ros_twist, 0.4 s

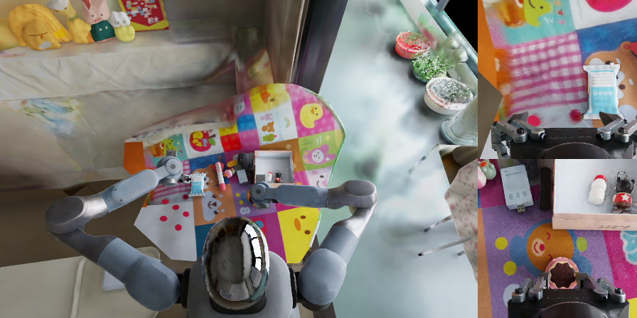R 434 -88 29, 26 0 -97, 0 -100 0, 38. L 487 296 152, 27 14 -95, 4 -99 -13, 102. Camera -92 -16 1348, 50 2 -86, 0 -100 -2

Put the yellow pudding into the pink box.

right_twist: {linear: {x: 0.038, y: -0.003, z: 0.144}, angular: {x: 0.10, y: -0.21, z: 0.39}}
right_gripper: {position: 0.000}
left_twist: {linear: {x: 0.000, y: 0.000, z: 0.000}, angular: {x: 0.00, y: 0.00, z: 0.00}}
left_gripper: {position: 0.103}
